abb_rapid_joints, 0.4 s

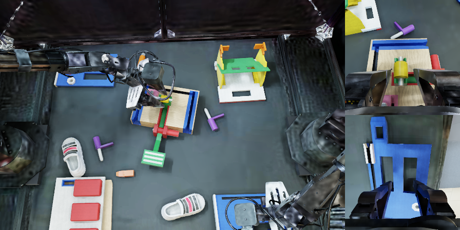R joints 44 -4 40 0 47 45, -213 -261 70, -8 6 -99, -100 0 8, 40. L joints 29 12 26 -62 31 90, 136 11 96, -16 -68 -71, -97 24 -1, 33. Camera -231 -17 837, 39 0 -92, -3 -100 -1
T_ROB_R: MoveAbsJ [44.3,-4.5,40.4,0.1,47.4,44.9], vmax, fine, tool0;
T_ROB_R: g_MoveTo 39.6;
T_ROB_L: MoveAbsJ [29.0,11.6,26.1,-62.1,30.9,90.4], vmax, fine, tool0;
T_ROB_L: g_MoveTo 32.6;

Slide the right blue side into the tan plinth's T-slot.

T_ROB_R: MoveAbsJ [40.3,0.9,42.3,2.6,40.1,39.5], vmax, fine, tool0;
T_ROB_R: g_MoveTo 40.2;
T_ROB_L: MoveAbsJ [28.9,-3.3,30.1,-50.1,36.4,95.1], vmax, fine, tool0;
T_ROB_L: g_MoveTo 33.5;
